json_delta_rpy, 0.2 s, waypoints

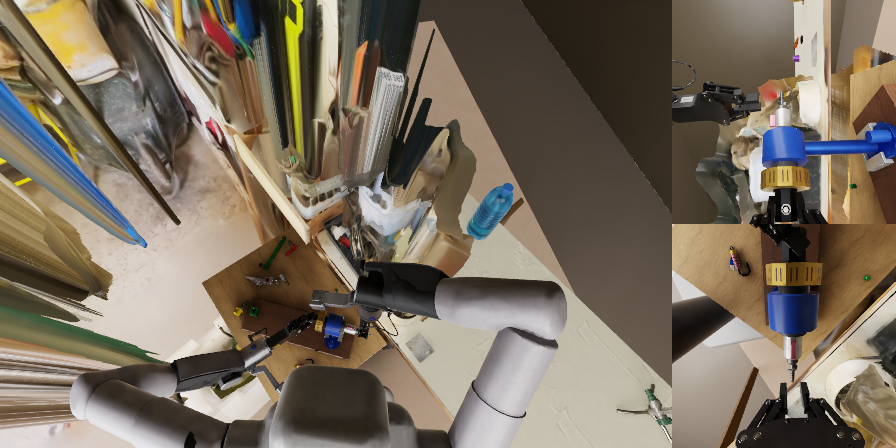R 288 -61 147, -6 -3 -100, 97 -23 -5, 14. L 318 87 99, 58 -81 -1, -1 1 -100, 24. Camera 37 12 1202, 47 2 -88, 5 -100 1

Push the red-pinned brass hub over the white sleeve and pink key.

{"right": {"position": {"x": 0.1, "y": -4.1, "z": 0.9}, "rotation": {"roll": 0.1, "pitch": -0.2, "yaw": 0.0}}, "left": {"position": {"x": 0.0, "y": 0.0, "z": -0.3}, "rotation": {"roll": -0.1, "pitch": 0.0, "yaw": 0.0}, "grip": 0.00}}
